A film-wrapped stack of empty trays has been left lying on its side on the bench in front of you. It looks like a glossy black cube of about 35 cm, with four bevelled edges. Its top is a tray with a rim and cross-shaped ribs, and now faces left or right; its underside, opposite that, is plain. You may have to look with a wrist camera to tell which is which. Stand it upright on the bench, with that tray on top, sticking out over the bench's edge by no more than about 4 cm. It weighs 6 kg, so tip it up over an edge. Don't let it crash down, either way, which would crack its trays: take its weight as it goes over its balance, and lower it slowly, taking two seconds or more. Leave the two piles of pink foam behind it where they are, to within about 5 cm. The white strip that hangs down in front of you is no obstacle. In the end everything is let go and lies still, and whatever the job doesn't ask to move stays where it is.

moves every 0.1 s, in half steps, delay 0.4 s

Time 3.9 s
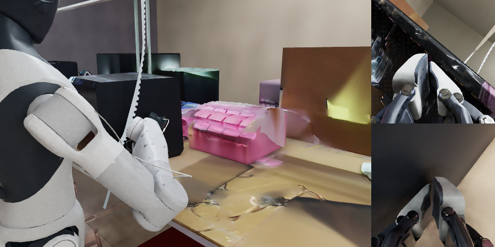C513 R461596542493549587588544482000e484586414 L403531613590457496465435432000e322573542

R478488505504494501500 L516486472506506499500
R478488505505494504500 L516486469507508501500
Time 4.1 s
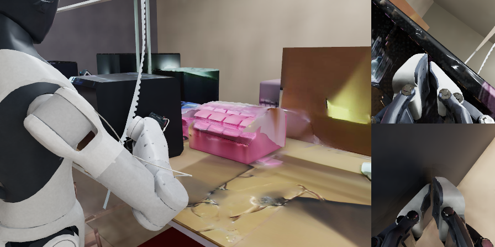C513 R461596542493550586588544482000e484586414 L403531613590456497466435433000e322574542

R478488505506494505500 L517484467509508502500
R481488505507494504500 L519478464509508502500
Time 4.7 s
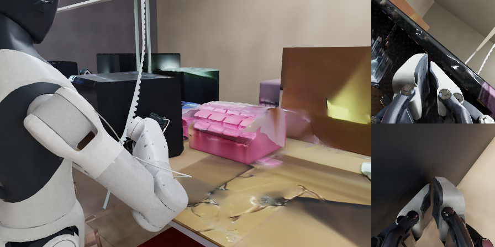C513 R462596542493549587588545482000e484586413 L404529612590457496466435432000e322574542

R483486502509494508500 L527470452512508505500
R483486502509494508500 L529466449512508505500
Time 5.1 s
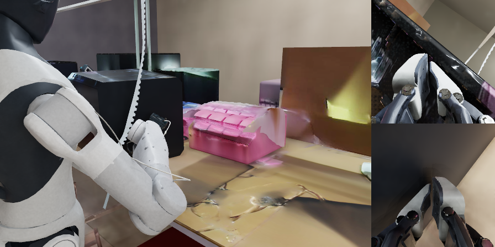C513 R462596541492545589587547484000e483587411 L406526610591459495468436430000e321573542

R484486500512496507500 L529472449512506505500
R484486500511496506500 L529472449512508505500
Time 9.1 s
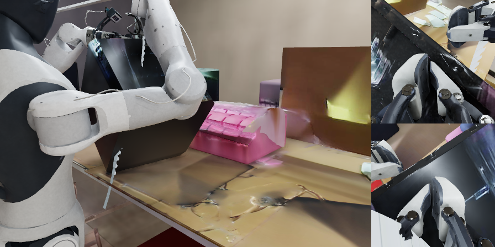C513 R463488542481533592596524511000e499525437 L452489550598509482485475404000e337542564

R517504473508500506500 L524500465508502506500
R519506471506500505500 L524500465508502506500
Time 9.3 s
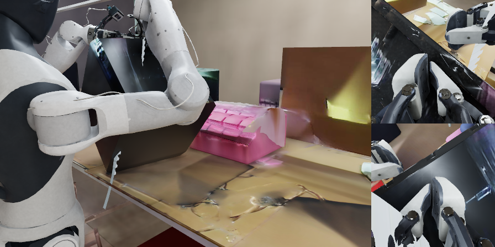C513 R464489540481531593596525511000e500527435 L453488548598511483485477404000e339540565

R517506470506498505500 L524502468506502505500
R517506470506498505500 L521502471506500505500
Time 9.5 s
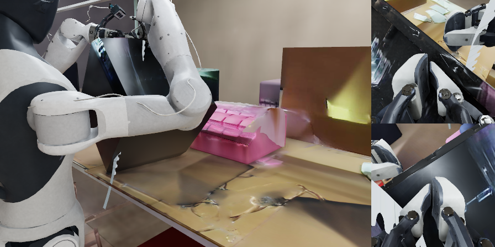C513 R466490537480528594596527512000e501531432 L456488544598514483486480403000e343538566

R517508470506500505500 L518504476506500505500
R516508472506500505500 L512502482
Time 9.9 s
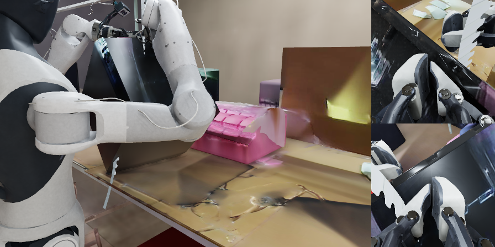C513 R471490532479522595594530514000e503537426 L461488538597518483486484402000e349534567

R507508482
R500506490
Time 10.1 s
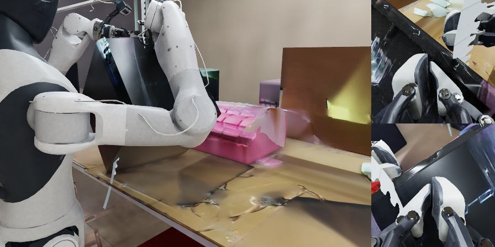C513 R473491529479519596594531514000e504540423 L462488536597520484486486402000e351533567

R495504496
R493504499
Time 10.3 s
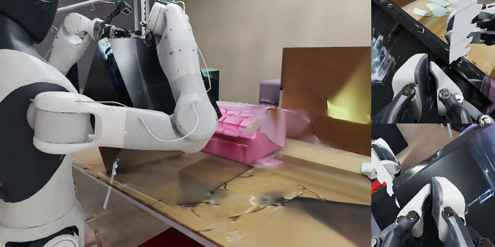C513 R474491527479517596594532515000e504541421 L463488535597520484486486402000e352533567

R494504501
R494504501
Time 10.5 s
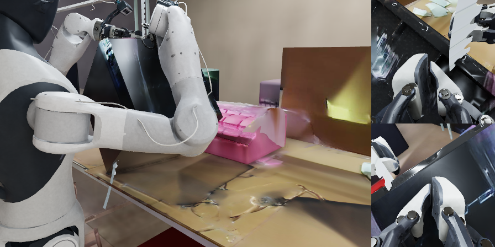C513 R476491525479516597593533515000e504543419 L463488535597520484486486402000e352533567

R493504499
R493504499
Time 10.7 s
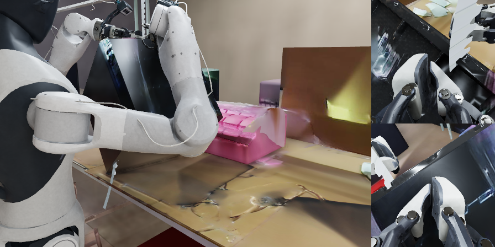C513 R476491525479516597593533515000e504543418 L463488535597520484486486402000e352533567

R494504501
R494504501
R493504499
R493504499
R494504501
R494504501
R498506496 L483500517496500502500
R501508493500498503500 L469500534493500502500
R506510487502500504500 L453516563490500502500
R508510484503500503500 L443536578485500503500
R509512479503498503500 L449572587481498505500
R511514478505498504500 L457598586481498505500
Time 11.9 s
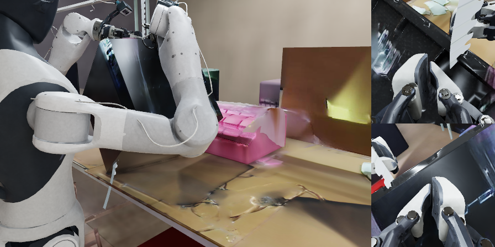C513 R476492524479515597593533515000e504544418 L461488536596521483486484402000e350533567

R511514478503498505500 L461614585481498505500
R511516478503498505500 L460614583481496505500
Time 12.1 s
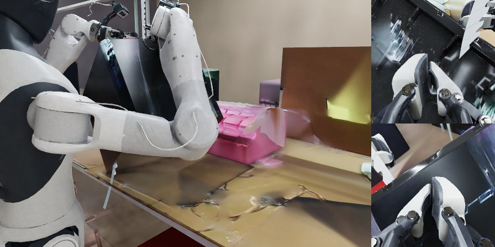C513 R477492523479514597593534515000e504545416 L456491542596521481485480403000e344536566

R509516479505498504500 L451612581481498507500
R509516479505498504500 L444608583481498507500
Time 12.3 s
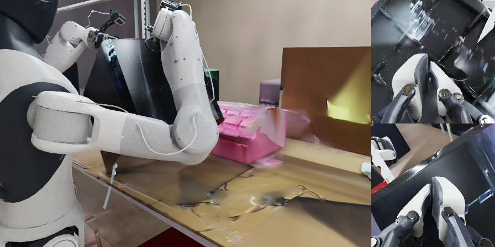C513 R479492521479511597592534516000e504547414 L451498550596521479485474405000e336541564

R509518479503498505500 L442610579479498506500
R509518479503498505500 L444616571478498505500
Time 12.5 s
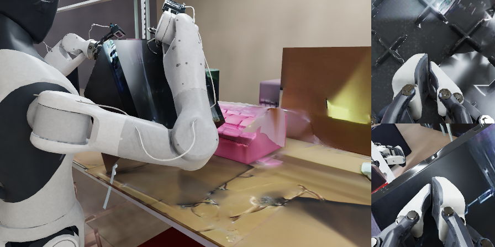C513 R481493518478509597592536517000e504550411 L447509558595520478485468406000e327546561

R509518479502498504500 L466628542476498506500
R509520479502498504500 L486638514476498506500
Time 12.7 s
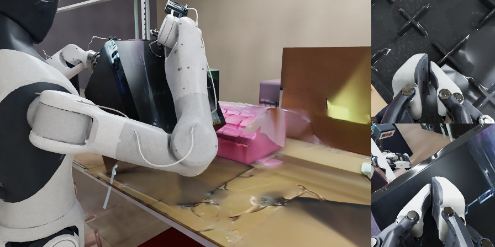C513 R483494516478506597591536518000e503552408 L442520566595521476485462409000e320549557

R508520478503498505500 L511636478478500505500
R507520479503498505500 L529632456478500505500e502546473
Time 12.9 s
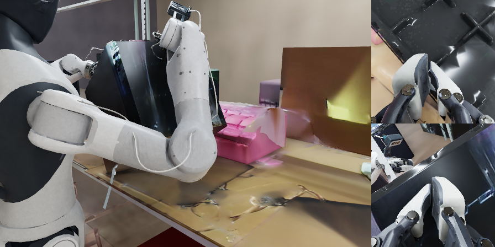C513 R484495514478504598591538519000e502554405 L436531573594521474486456411000e315551554

R507520479502498504500 L542620436481502505500e512548476
R505520481503498503500 L550616427481502505500
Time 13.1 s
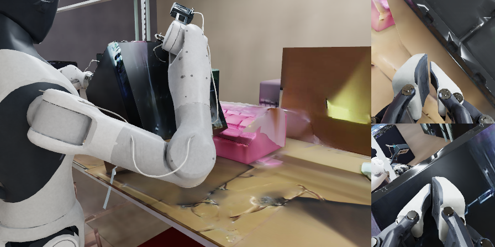C513 R486496512478502598590539519000e502556402 L434543577594521474487449415000e313554551

R505522481505498504500 L558606421479502503500
R505522481503498505500 L562602419481502505500
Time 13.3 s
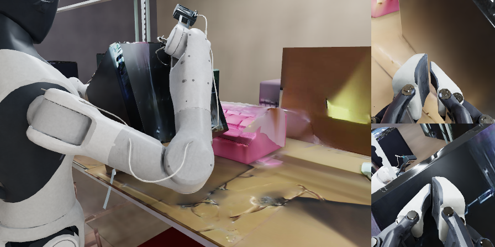C513 R488497509479499598590540520000e501558399 L435557575594520473489443419000e313559548

R505524481502498504500 L561588426482502503500
R505524481502496504500 L559576432482502503500
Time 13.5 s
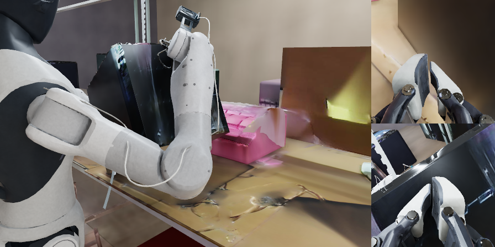C513 R490498507479497598589541520000e499560396 L440569569594520471490438423000e314564545

R504524480503496505500 L546556447486502501500
R503524481503496505500 L536542460489502501500
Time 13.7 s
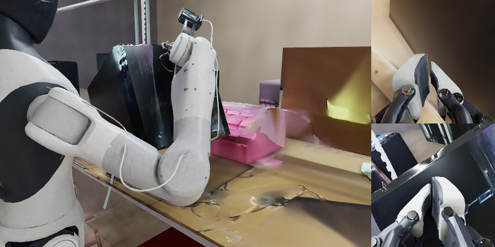C513 R491499505479495598589541521000e498562392 L446580561593520470491432427000e318571542

R503524481502496504500 L525518474
R503524481502496504500 L517500480499500502500
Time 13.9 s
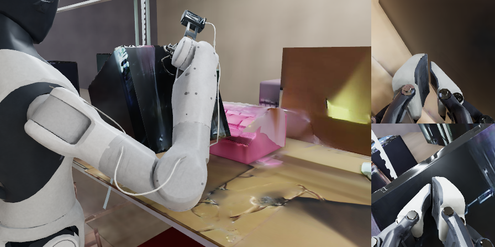C513 R493500503479493598588542521000e497563390 L451587555593519468491429430000e321575540

R503526481503496505500 L509490486504500501500
R503526481503496505500 L507488488506500502500
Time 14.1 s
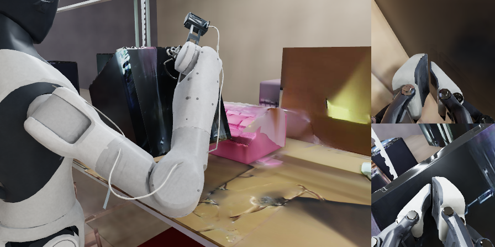C513 R495501501479491597587543523000e495564387 L456594549593518467491425434000e325579538

R503526481503496505500 L505488488507500504500
R501526483503496505500 L506488487507502504500
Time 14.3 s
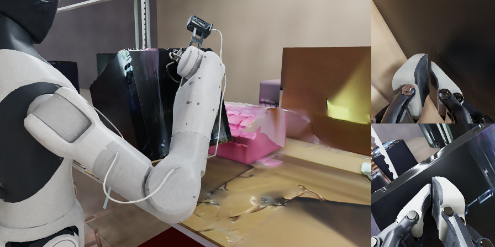C513 R497503498479488597587544524000e493567384 L459597546592518466492423436000e328581537

R500528482503496505500 L506486484506502502500
R500528482503496505500 L507486482504502501500
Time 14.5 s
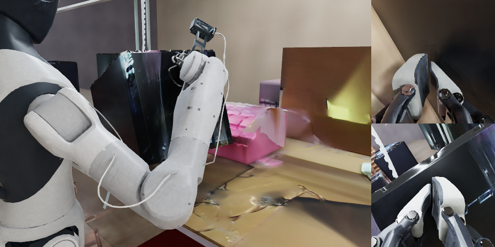C513 R498504496480486597586545524000e492568383 L459596545592519467492424435000e328581537

R500528482503496505500 L505484481504502501500
R498528483503496505500 L507484479507504501500
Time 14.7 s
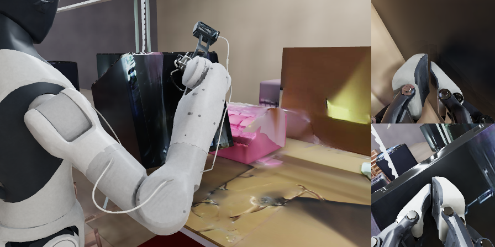C513 R500506493480483597585546525000e489571381 L460596545592523468495426433000e328580537

R497528485503494505500 L508484478507504501500
R497528485505494504500 L508484478504504501500
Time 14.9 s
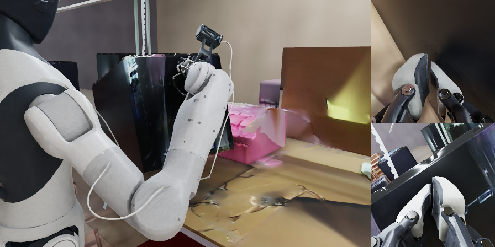C513 R502508491481481596585547526000e487574380 L460596545592526469497428431000e328580538

R497528485505494504500 L506484477504504501500
R497528485502494504500 L506484477506504499500
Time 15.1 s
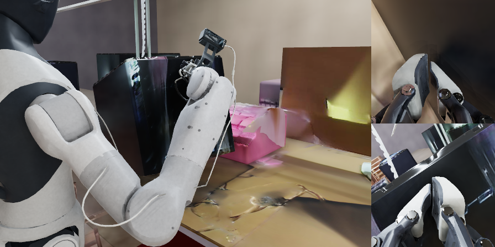C513 R504509489482478596584548527000e484576380 L460596544591528470499429430000e328580538

R496528486502494504500 L506484477506506499500
R494528485503496503500 L506484477504506501500
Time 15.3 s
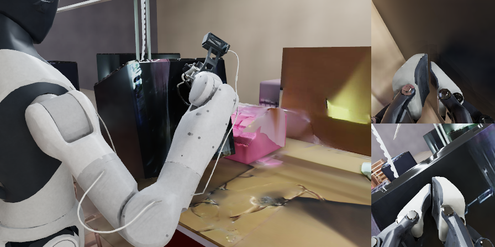C513 R505511486482475595583548528000e482579379 L461596544591531471500431428000e328579539

R493528486505496504500 L506486477504504501500
R493526486505494504500 L508486475506504499500
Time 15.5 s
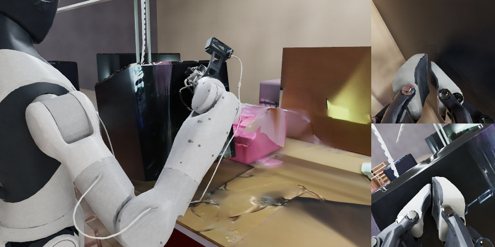C513 R507513484482473595582549530000e480581379 L461596544590533472502432426000e328579539

R492526488503494503500 L508486475506506499500
R492526488503494503500 L508486475504506501500
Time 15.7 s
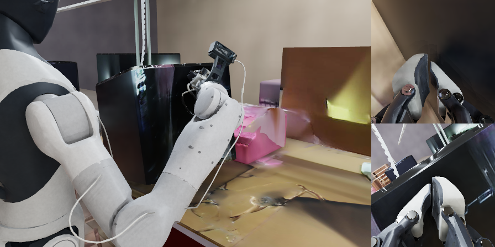C513 R508515483482471594581550530000e478583379 L461595544590534472502434425000e329579540

R492526488503494503500 L508486475504504501500
R492526488503492503500 L508486475504504501500
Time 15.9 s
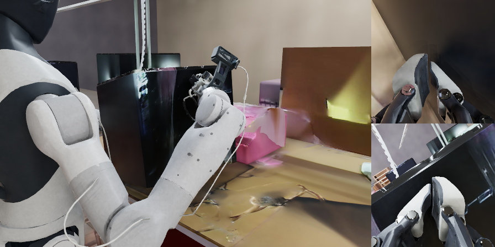C513 R510517480484469594581551531000e475585379 L461595543589537473504435424000e329579540

R490524490503492503500 L508488475506506499500
R489524491506494502500 L508488475506506499500
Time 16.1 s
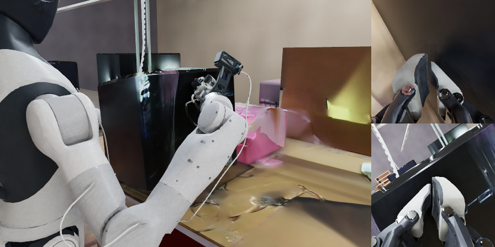C513 R512520478485466593580551532000e473587380 L462595543588539474505438422000e330578541

R489524491506494502500 L505488475504506501500
R489524491504494501500 L506488474504506501500
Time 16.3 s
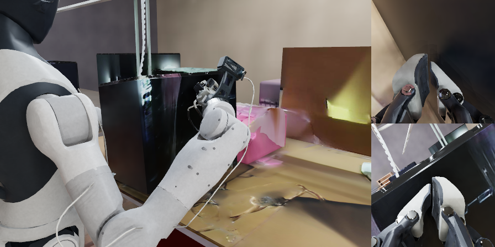C513 R513522476485464592579552533000e471589380 L462595542588542476507440421000e330578541

R489524491504494501500 L506488474504506501500
R491524492504494501500 L506490474504504501500
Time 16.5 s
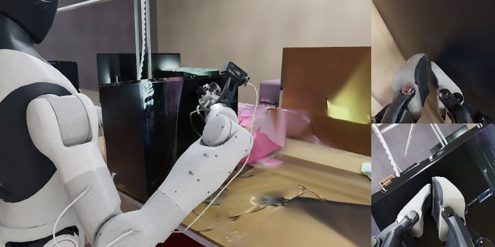C513 R515524474486462591577553534000e469590380 L462595542587543476507442419000e331578542

R488520495504492501500 L505490475503504500500
R487518497503492500500 L505490475503506500500
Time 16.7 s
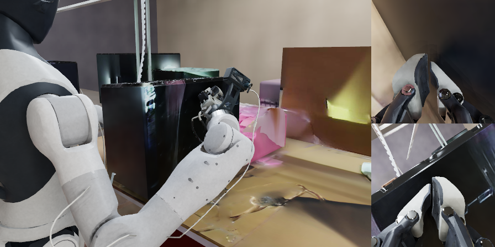C513 R516526472487459590577553536000e467592380 L463595542586545477508444418000e331577542

R486516499503494500500 L505490475503506500500
R484514500 L506490477502506501500
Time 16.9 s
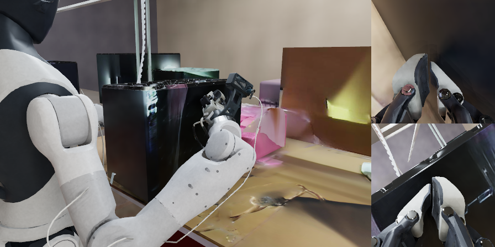C513 R518529470487457589576554537000e465593381 L463595541585547478509446417000e332577543

R483510502501494498500 L506492477
R482508503501494498500 L506492477501506498500
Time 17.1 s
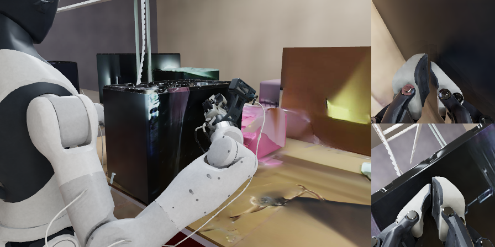C513 R519531469488455588575554538000e464594381 L463595541585548479510447416000e332577543

R485504503501494498500 L504492480
R489502504500494497500 L503494484
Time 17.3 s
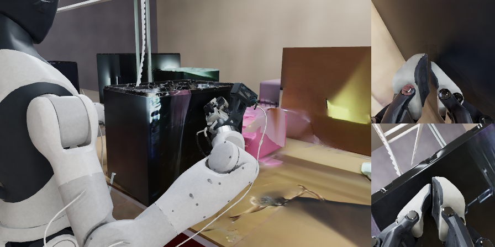C513 R520533468488454588574555539000e463594381 L463595541584550480510448415000e333577544

R496502502498494496500 L502496488
R503504500 L501498496
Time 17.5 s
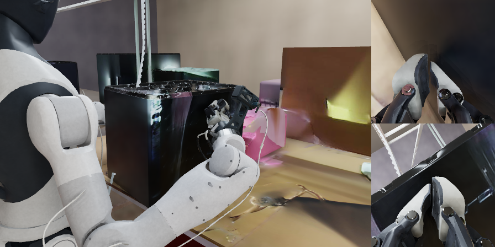C513 R520534467489453588574555539000e463595381 L463595541584551480510449414000e333576544

R501504486 L487490500
R497498469 L473482504
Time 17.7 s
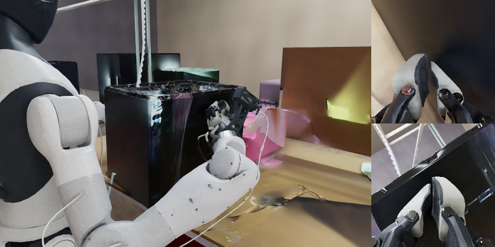C513 R521535466489452587574555540000e462595381 L463595541584551480510450414000e333576544

R493496461 L464478512
R489498460 L462478515
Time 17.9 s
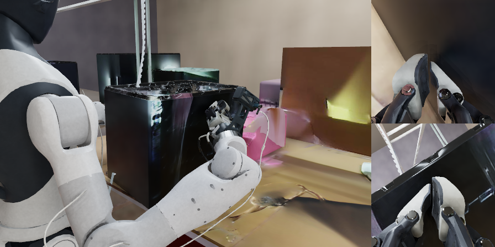C513 R520535466486453587574554541000e463595381 L463595541584551479509450414000e333576544

R488498467 L467480512
R492498475 L474486510
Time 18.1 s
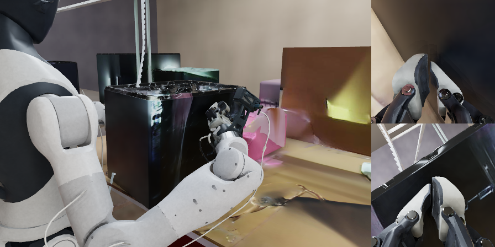C513 R520535465485453587573554541000e463594381 L462594540584550478507449414000e332576545

R495498488 L486492504
R497498495 L493498502
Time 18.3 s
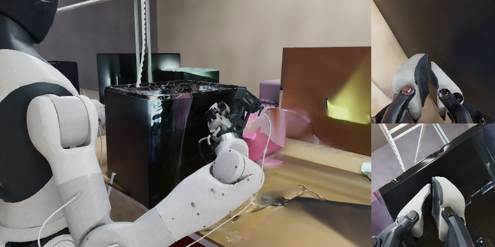C513 R520535462485453587573554541000e462594380 L459592541584550478507449414000e330574545

R497498497
hold
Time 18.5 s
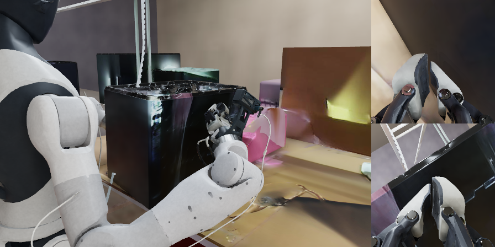C513 R519535458486453587573554541000e460594378 L456590543584550478507449414000e326573545

hold
hold
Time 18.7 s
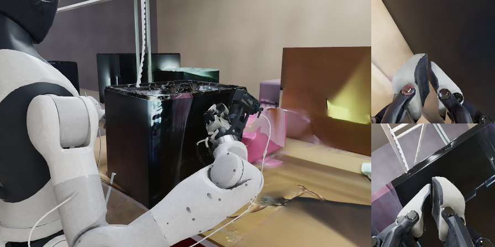C513 R518535457486454587573554541000e459594378 L454589543584550478507449414000e325572545

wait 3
R500500487500500500540 L489490504500498500540
R499500473500500500540 L480480509500498500540
R500500456500500500540 L463466519500500500540
R500502443502500501540 L451456524500500500540
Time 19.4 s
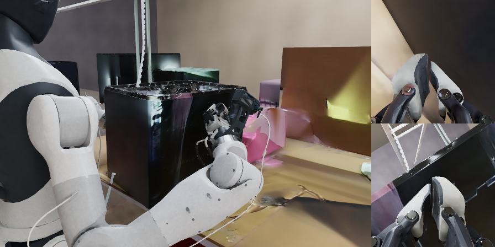C513 R518535457486453587574554541000e459594378 L454589543584550478507449414000e324572545

R503502437500502500540e482482459 L447452529503500500540
R502502434499502502540e481476451 L447454526502500501540
